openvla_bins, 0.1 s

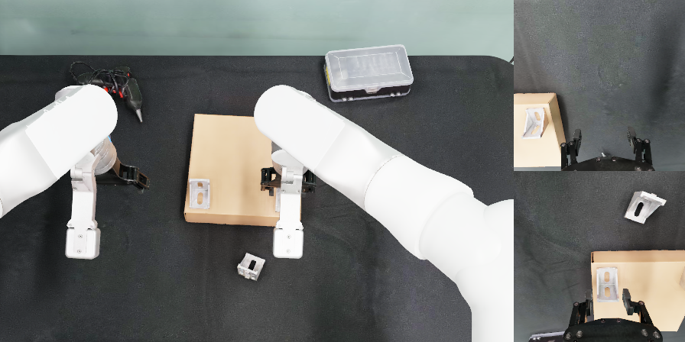R 51 30 1086, 1 34 94, -100 -4 3, 45. L -229 24 1064, 1 33 94, -100 -3 2, 69. Camera 1088, 0 -43 -90

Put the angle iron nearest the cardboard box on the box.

128 127 125 128 128 128 167 128 128 128 128 128 128 255
